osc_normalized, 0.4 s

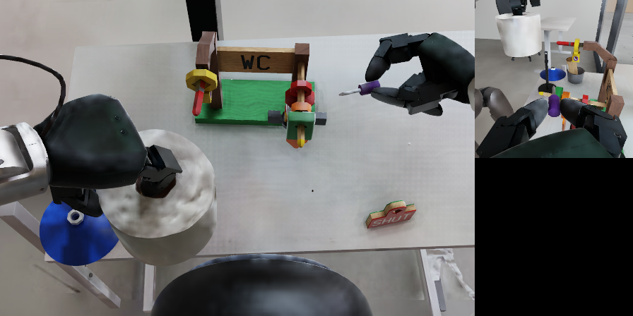R 380 -144 202, -23 94 -25, 97 24 -1, 12, tips -13 77 129, -13 98 127, -50 44 61. L 204 139 267, -23 -2 -97, 34 -94 -6, 38, tips 29 62 122, 32 109 128, 53 42 46. Camera -8 5 766, 46 3 -89, 1 -100 -3

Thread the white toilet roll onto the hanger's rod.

[0.000, 0.000, 0.000, 0.000, 0.000, 0.000, 1.00, 0.000, 0.000, 0.000, 0.000, 0.000, 0.000, 0.000, 0.000, 0.000, 0.193, 0.099, 0.011, 0.001, 0.001, 0.102, 1.00, 0.000, 0.000, 0.000, 0.000, 0.000, 0.000, 0.000, 0.000, 0.000]
